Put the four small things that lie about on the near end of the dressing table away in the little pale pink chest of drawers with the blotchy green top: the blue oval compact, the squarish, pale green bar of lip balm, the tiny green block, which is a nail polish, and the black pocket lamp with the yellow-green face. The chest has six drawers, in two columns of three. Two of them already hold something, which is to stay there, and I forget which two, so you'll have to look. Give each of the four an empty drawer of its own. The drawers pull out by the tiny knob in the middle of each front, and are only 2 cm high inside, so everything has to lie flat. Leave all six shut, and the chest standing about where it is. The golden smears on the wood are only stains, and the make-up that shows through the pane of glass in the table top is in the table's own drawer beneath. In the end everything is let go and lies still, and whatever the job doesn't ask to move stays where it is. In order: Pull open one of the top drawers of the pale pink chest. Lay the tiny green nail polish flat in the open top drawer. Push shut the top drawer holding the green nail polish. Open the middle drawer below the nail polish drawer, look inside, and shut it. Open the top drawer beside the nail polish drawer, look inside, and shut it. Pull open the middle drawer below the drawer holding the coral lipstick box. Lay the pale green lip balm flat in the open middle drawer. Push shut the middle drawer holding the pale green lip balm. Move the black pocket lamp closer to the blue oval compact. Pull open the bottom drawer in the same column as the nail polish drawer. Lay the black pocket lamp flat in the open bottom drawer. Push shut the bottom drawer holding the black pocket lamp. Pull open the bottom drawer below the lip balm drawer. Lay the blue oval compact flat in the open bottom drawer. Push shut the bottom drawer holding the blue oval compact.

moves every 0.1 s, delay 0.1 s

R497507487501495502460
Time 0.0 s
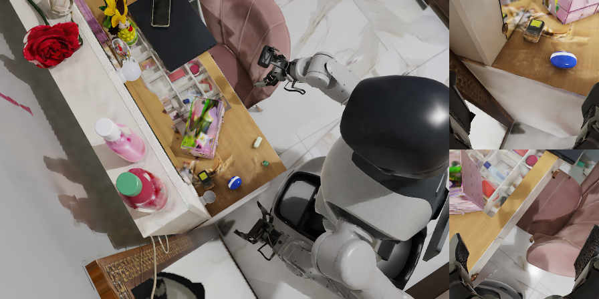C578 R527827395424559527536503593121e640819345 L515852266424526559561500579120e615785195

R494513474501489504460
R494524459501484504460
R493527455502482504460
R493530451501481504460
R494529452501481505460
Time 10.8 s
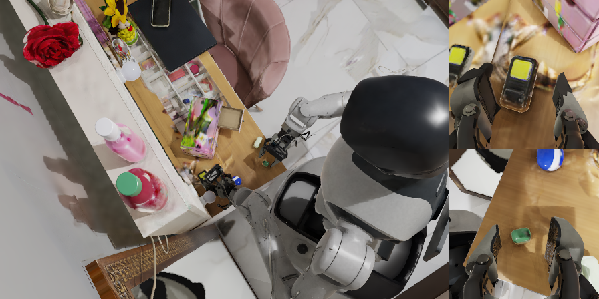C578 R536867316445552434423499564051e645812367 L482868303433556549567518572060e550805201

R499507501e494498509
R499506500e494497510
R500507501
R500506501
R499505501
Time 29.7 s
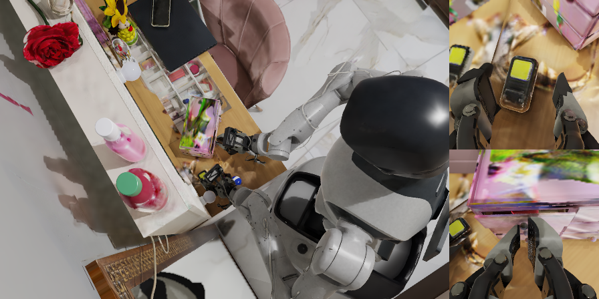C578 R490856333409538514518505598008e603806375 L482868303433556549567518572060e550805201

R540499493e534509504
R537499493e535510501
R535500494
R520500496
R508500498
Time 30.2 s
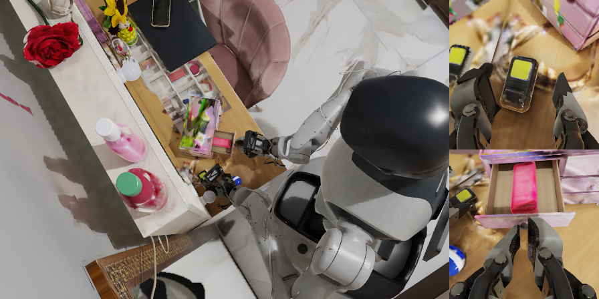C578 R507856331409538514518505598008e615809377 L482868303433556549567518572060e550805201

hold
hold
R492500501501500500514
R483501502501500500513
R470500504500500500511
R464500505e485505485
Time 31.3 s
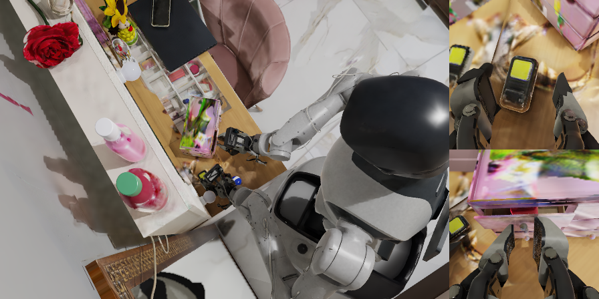C578 R489857334409538515518505598020e607810371 L482868303433556549567518572060e550805201

R496500500e500503494
Re503503496
hold
hold
R500501498
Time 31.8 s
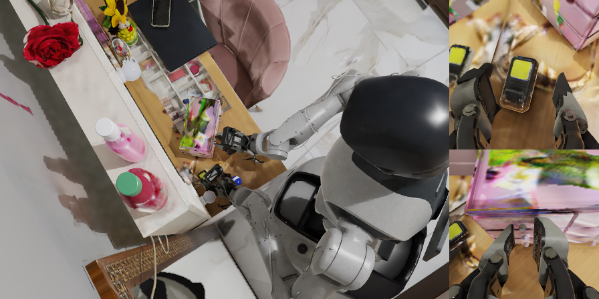C578 R487856334409538515518505598020e606810369 L482868303433556549567518572060e550805201

hold
hold
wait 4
R506511499502500498500
R513522498503500495500
R507526499503499494500
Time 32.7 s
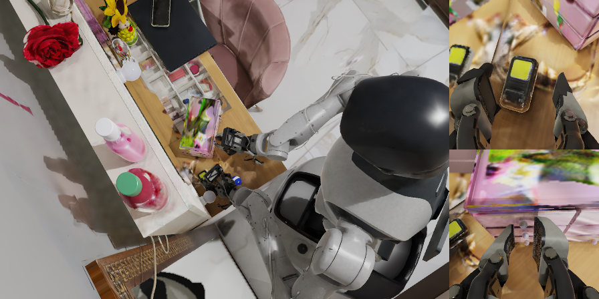C578 R488859334409540515518503598020e606810368 L482868303433556549567518572060e550805201

R495521501503499495500
R492509502502500497500e495503490
R496501499e500503493
hold
hold
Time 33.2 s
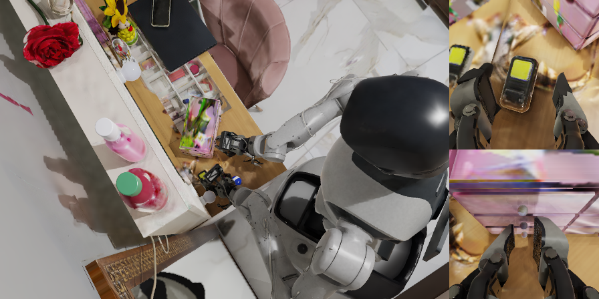C578 R488865334412544516517499599020e605811366 L482868303433556549567518572060e550805201

hold
hold
R500501500499500500480
R499501500499500500480
R499501501500500500490
R499501501500500500494
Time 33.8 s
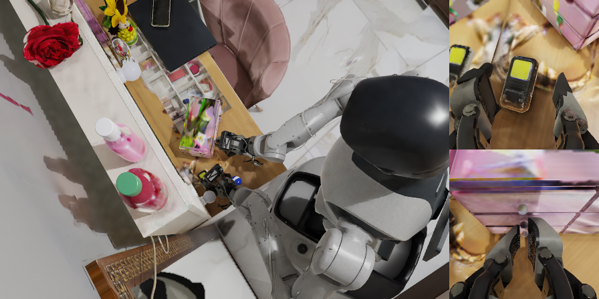C578 R488865334412545516517500598008e606811366 L482868303433556549567518572060e550805201

R514501498500500500494
R528501496500500500494
R538501494
R540501494e538508502
R539501494e539508498
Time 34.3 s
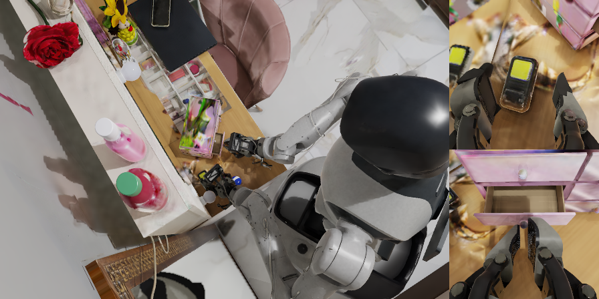C578 R498865332412544516517500598008e612812368 L482868303433556549567518572060e550805201

R536501495
R521501497
R508501500
hold
hold
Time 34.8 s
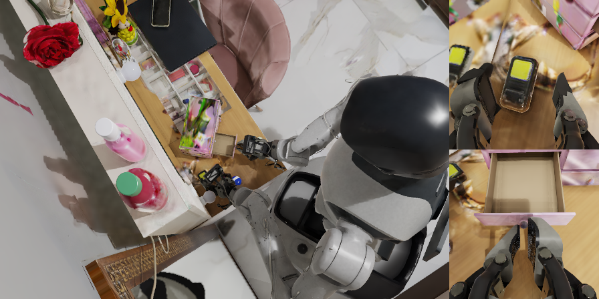C578 R509865330412544516517500598008e623814368 L482868303433556549567518572060e550805201

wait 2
R501500501500500500540
R501500501500500500540
R511490503500504500540
R520480505500508499523e520503495
R533483508499514498510e532506484
R542490516497520497500
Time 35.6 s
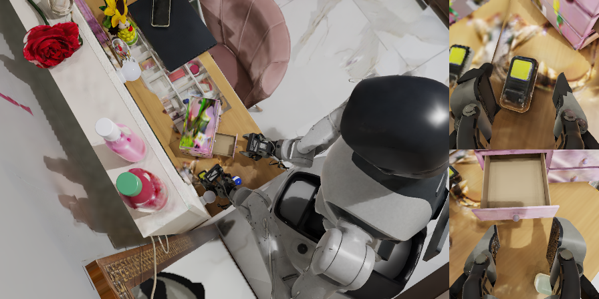C578 R515861333414545524526498597056e628815366 L482868303433556549567518572060e550805201

R540499512497518497500
R535506509496516497500e543504449
R520506503497509498500
R508503499498503499500
hold
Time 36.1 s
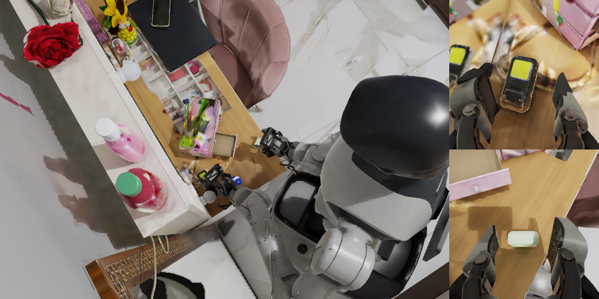C578 R530861338423549542547499588057e645817349 L482868303433556549567518572060e550805201

R498498500
R498499500
R498499500
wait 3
R500502500
R500505500
R501507500
R501508500e510499478
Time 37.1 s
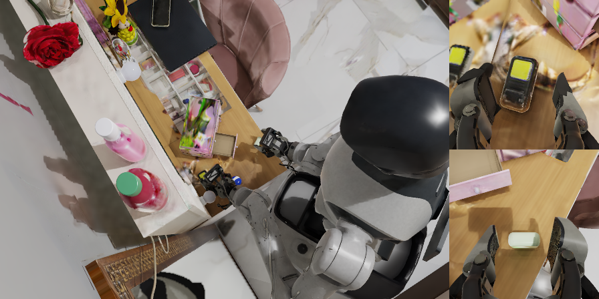C578 R529861338423548542547500588057e646817348 L482868303433556549567518572060e550805201

R501508499e512499472
R504511499
R503509499
R501508500e506498481
R501508499e507497477
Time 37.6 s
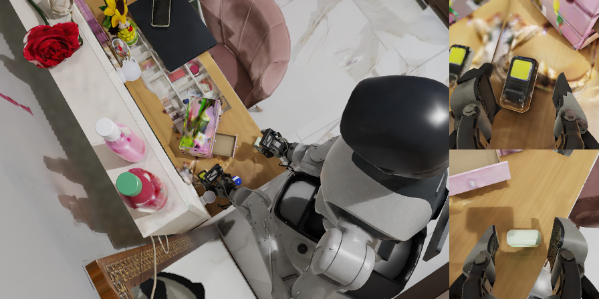C578 R529864338423548541547499588057e648817341 L482868303433556549567518572060e550805201

R503509499
R502508499
R501508500e503498485
R501508500e504497482
R502509500499500499500
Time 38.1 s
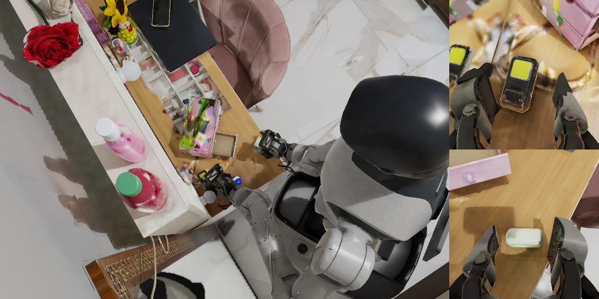C578 R529867338423548541547500588057e650816333 L482868303433556549567518572060e550805201

R502508499
R501505500e499500501 Le501500500
R501505499
R500506499
R501507499
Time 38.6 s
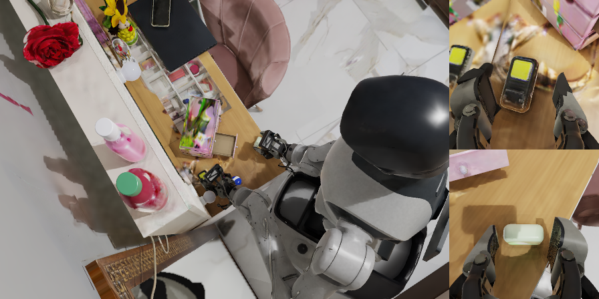C578 R529870338423549541547500588057e650816331 L482868303433556549567518572060e550805201

R500504500
hold
hold
hold
hold
R500500500500500500460
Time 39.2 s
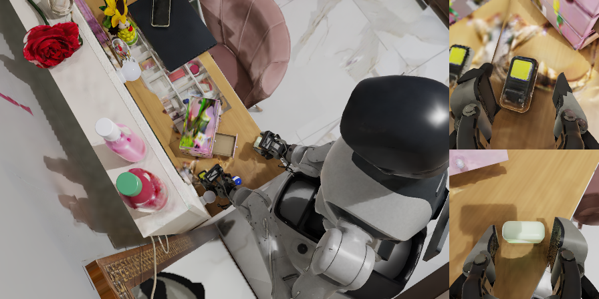C578 R529872338423549541547500588057e650816331 L482868303433556549567518572060e550805201

R500500500500500500460
R500500500500500500460
R500500500500500500460
R500500500500500500460
R500500500500500500460
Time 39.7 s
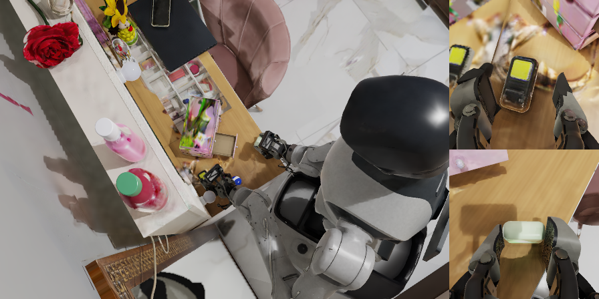C578 R529872338423549541547500588044e649816332 L482868303433556549567518572060e550805201

R498486499500499499490
R497471499499498498490
R482464498498487493490
R470468497497477487490e477508533
R461468502497476484490e457510532
R460471504496480482490
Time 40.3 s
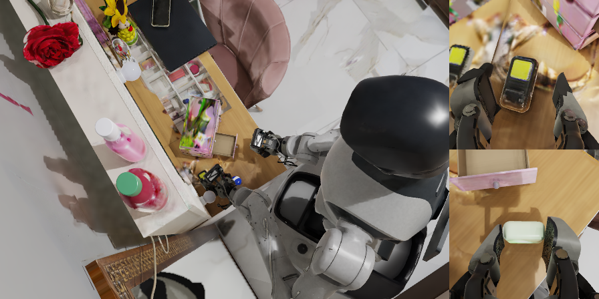C578 R522862335426564520525499597044e643817340 L482868303433556549567518572060e550805201

R461476502496487478490
R462481501496494474490
R465486496496499472490
R466488496496503471490
R470492494496504470490
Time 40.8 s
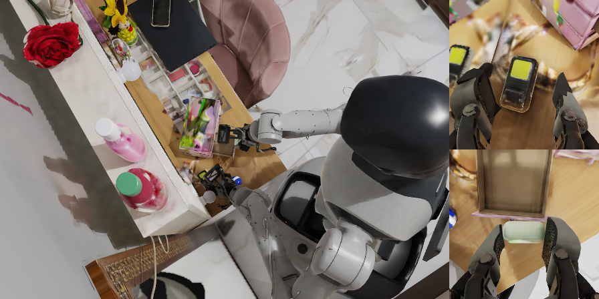C578 R507855332461592500509503600044e605814347 L482868303433556549567518572060e550805201

R476499517504505464490e390394559
R477499532507508465490e407401513
R474492530507509471490e425414471
R479489519505506485490e457449469
R489492507503503495490e482477481
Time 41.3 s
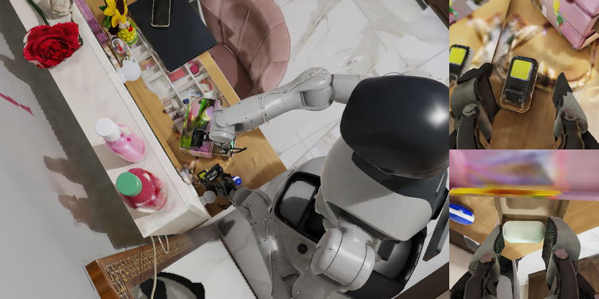C578 R499855331505600498515501599044e568784359 L482868303433556549567518572060e550805201

R497497502
hold
hold
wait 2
R499508501
R498515501
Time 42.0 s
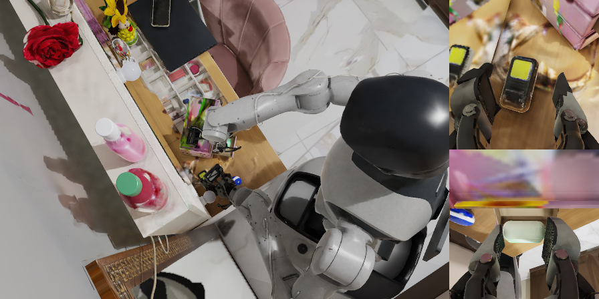C578 R496854332507600500516499599044e564778355 L482868303433556549567518572060e550805201

R500517499
R500516497
R500514497
R501513497
R501507497e497496494
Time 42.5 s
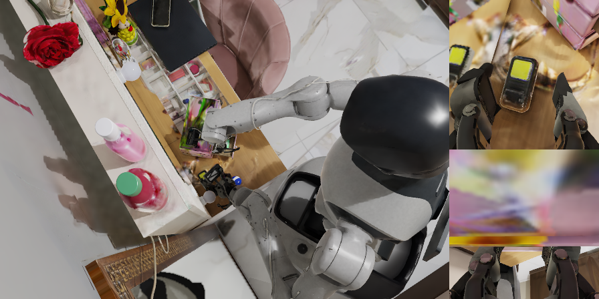C578 R496861333507600500516499599044e564779350 L482868303433556549567518572060e550805201

R501503497e497495497
R499499503
R499499502
hold
hold
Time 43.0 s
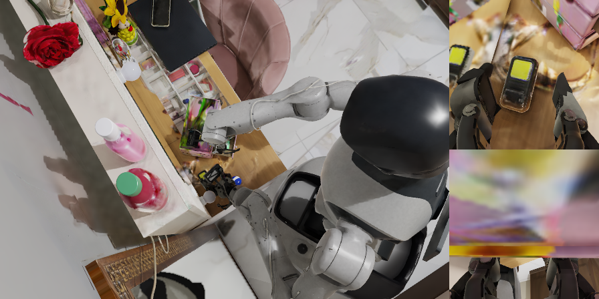C578 R496862332507600500516499599044e563778349 L482868303433556549567518572060e550805201

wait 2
R500500499500500500514
R500500500500500500510
R500500500500500500509
hold
R501486500
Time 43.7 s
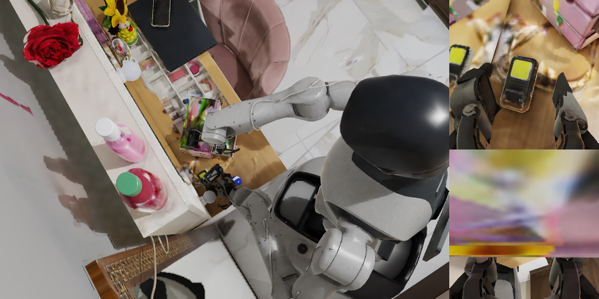C578 R496862332507600500516499599053e564778351 L482868303433556549567518572060e550805201

R501473500500500502500
R504477501502500517500
R511488503504501529500
R521498502504500534500e556532571
R526500500505500537500e564537557
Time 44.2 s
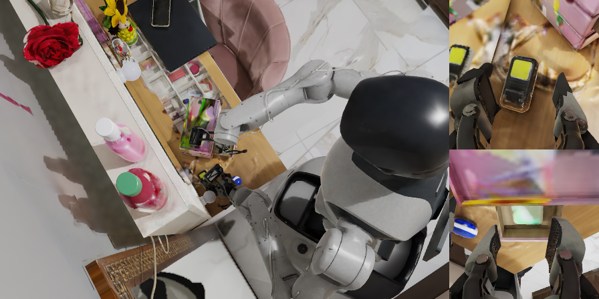C578 R496854331485599503518500598053e572784366 L482868303433556549567518572060e550805201

R529503500505500537500e570544537
R531509496503499533500
R527513497502501530500
R525514497503501530500
R526518497503501529500e581542472
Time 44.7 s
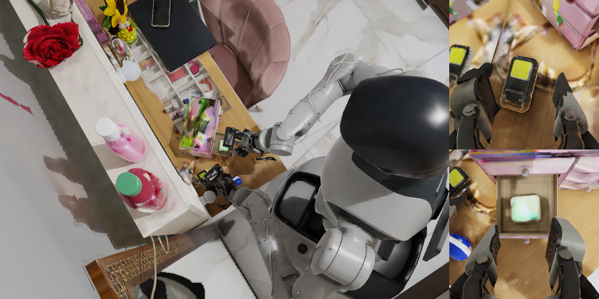C578 R504854331427568511517503598053e603802379 L482868303433556549567518572060e550805201

R527522497503501528500e578535462
R521532500500503516500
R513538501500502506500
R501518502500501503500
R502509501e506503491
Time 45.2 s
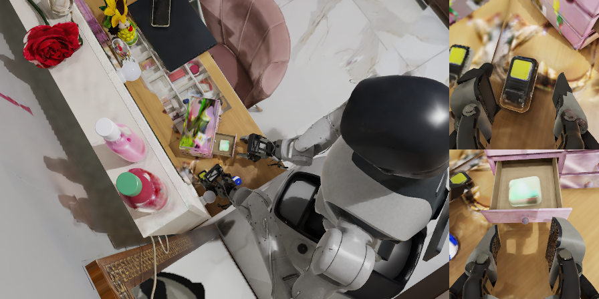C578 R511864330409538514517505598053e627815367 L482868303433556549567518572060e550805201

Re504502495
hold
hold
hold
R492500503500501500467 L494503499
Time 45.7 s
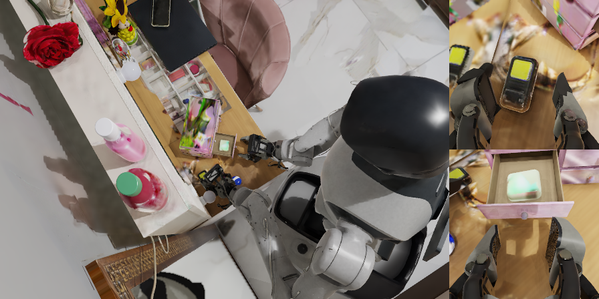C578 R511866330409538514517505598053e628816365 L482868303433556549567518572060e550805201

R484500504500501500467 L488506499501500499500
R471498505500500500478 L487508498
R464497506500500500495 L490508498
R459496508e474502485 L496509500
R457496507e473501483 L497509500
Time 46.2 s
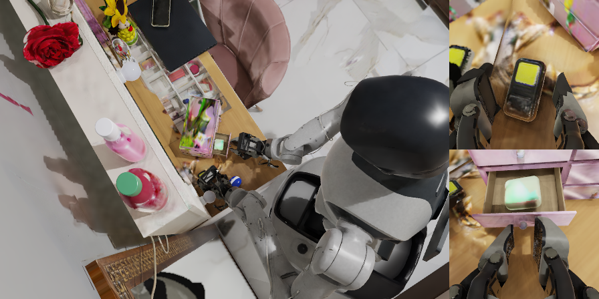C578 R500866332409539514517505598021e621816362 L479871302433556549568517572060e549805203

R466498506 L499509501
R474497505 L500510500
R487498503 L500506501
R494498501 L500502500
hold
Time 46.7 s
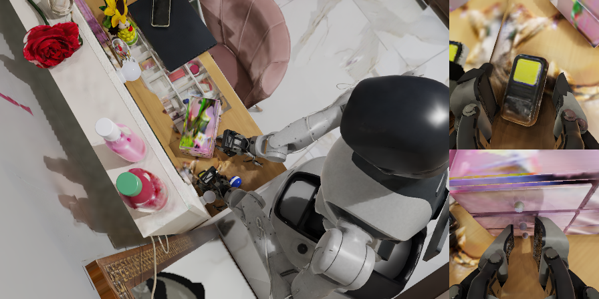C578 R488866334409539515518505598021e612816358 L478875302433556549567517572060e550806205

hold
hold
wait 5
L500500500501500500460
L500501501501500500460
R513501506 L500502499500500500460
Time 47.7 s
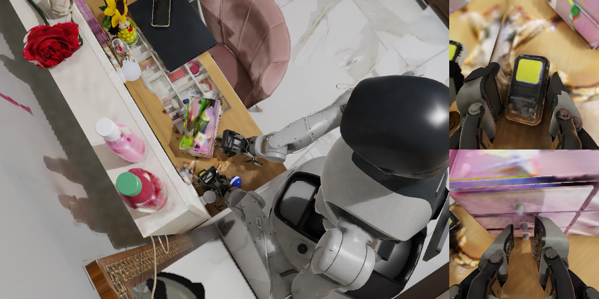C578 R487866334409539515518505598021e612816358 L478875303433555550568517572046e550806204

R525502512500500501500 L500502499500500500460
R526509537501500501500 L500502499500500500460
R518514557501500501500 L500502499500500499460
R509513564502501501500 L504494501500496499490
R504513555501501501500 L509486503500493499490
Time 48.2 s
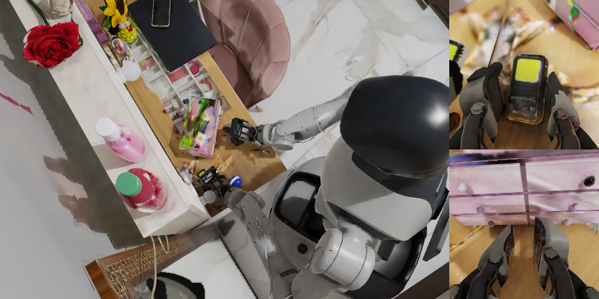C578 R494867348408536513517506598021e620815365 L478874302433555549567517573043e551807205

R495510533 L515487509503487499490
R488508517 L516493510504481499490
R490503502e492502492 L519500510504479498490
R496500499e498502494 L517500510504479498490
L515501508503481498490
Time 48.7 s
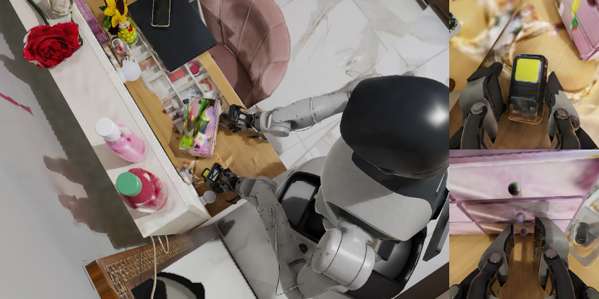C578 R491871360407535514517505598021e619814368 L483871304421555528542513590043e558811213

R501502499 L513500508503484498490e535510536
R501502499 L507500505502491499490e528506523
R501502500 L504502500501496498490
L499501497
L498498499
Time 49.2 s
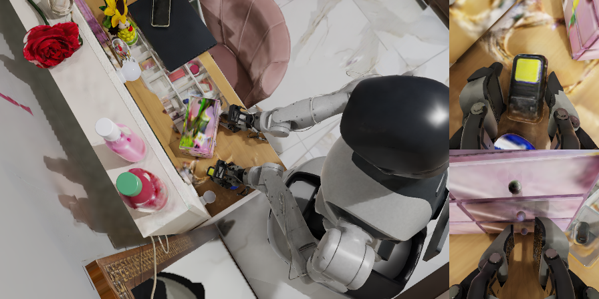C578 R492871360407535514517505598021e619814367 L487872307419557515525510596043e568815224

L498498500
L498498500
L498498500
L499498500
hold
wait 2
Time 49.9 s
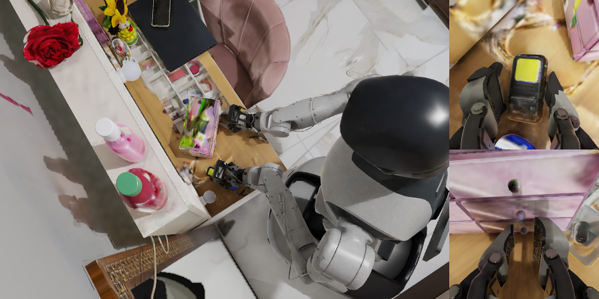C578 R492871360407535514517505598021e619814367 L487871306419556515525510596043e568815225

hold
R500501500500500500480 L500503500499498501490
R499501500500500500480 L500507499497495501490
R499501499500500500490 L502511500496494500490
R499500500500500500494 L502511501496495500490e518501526
R499500500500500500494 L502508501497497500490e518501519
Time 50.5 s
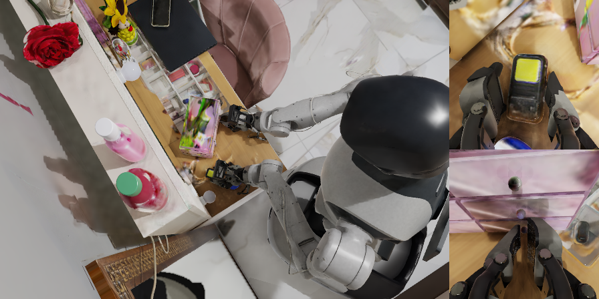C578 R492871360407535514517505598007e619814367 L486873306416554508518514597043e568815229

R499500500500500500494 L505508498499498498490
L503504498
L502503499
L502502500
L502502500
L501502500
L501502500
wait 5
L501501500500500499516
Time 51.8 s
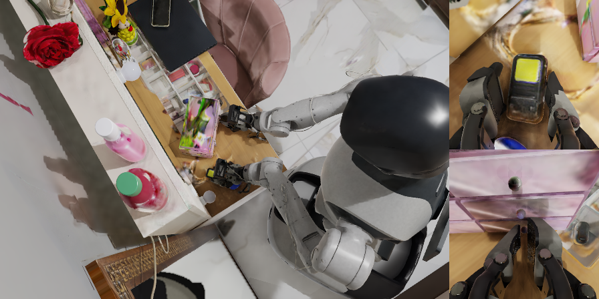C578 R491871360407535514517505598007e619814367 L486874306417555505517516597043e573815233

L500500500500500499516
L500500500500500499514e509500505
L498497500e509500505
R505500498 L501483498
R510500498 L502468498501500501500
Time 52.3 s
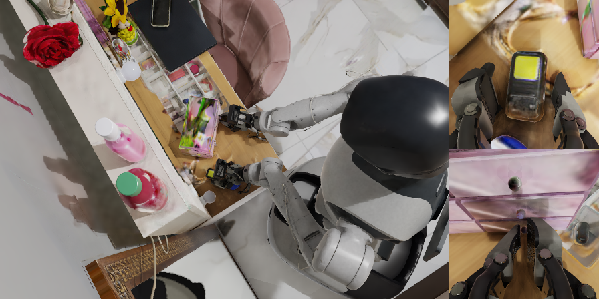C578 R492871360407535514517505598007e619814367 L487875305418557505517516597057e576815232

R522500496 L519463487504506503500e532494469
R530500494 L537468473507511504500e552486450
R535500493 L544478453507510503500
R536500493 L540479448506510505500
R534500494 L531480443505510507500e537457432
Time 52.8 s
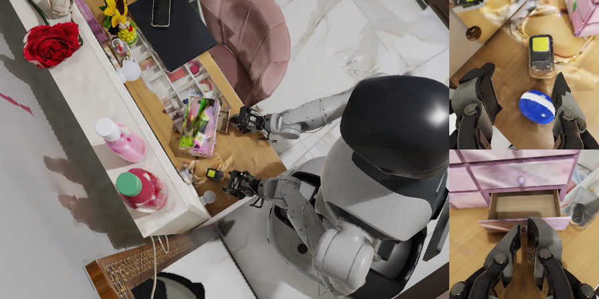C578 R503871358407535515518506598007e628814369 L501860295417551522530507595057e590808212

R531500494 L525484439505509507500e531449437
R519500496 L520485434505508508500
R508500498 L519486434505508509500
R502500499 L516489444504507507500
R502500499 L513491455502506505500
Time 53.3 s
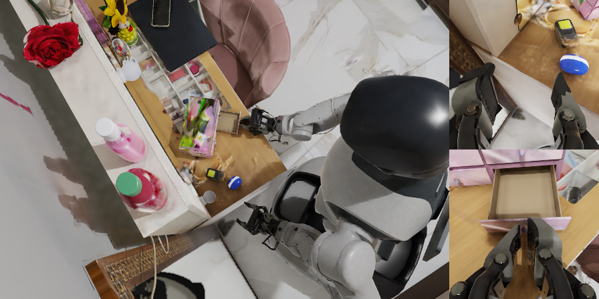C578 R512871356407535514517506598007e637812371 L513852266417537541544500590057e601785184

L506495475501503504500
L502498490
L499498499
L499497500
L498497500
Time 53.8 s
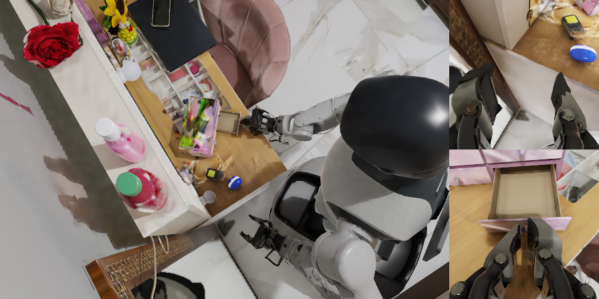C578 R513871356407535514517505598007e637812371 L516851257417533545547500588057e601777178

L498497500
L499498500
hold
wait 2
R500500500500500500540
R500500500500500500540
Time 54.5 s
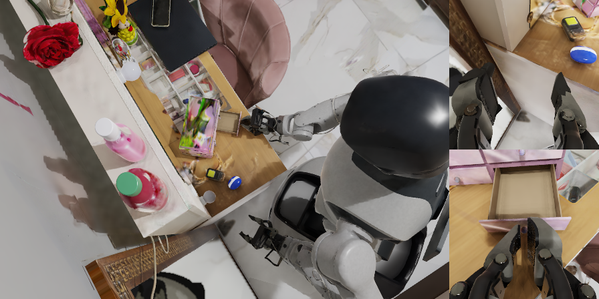C578 R513871356407535514517505598010e637812371 L516851257417532545548501588057e602777178

R498492491500501496540
R497484482499502493527
R483479462497502488514
R472482450497502482506
R462478440496502482500
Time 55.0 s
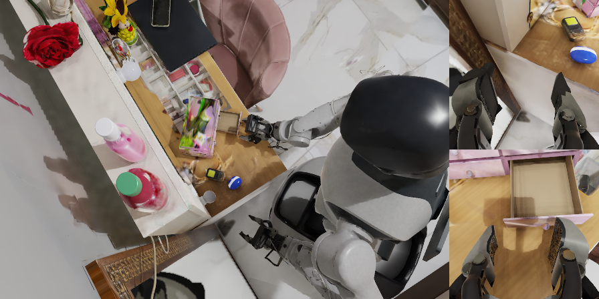C578 R512869347416551517521503598060e631813369 L516851257417532545548501588057e602777178

R460479441496502483500e434506464
R460484441496502482500e433500453
R463489441495504481500
R462490441495503481500
R462492441496502481500
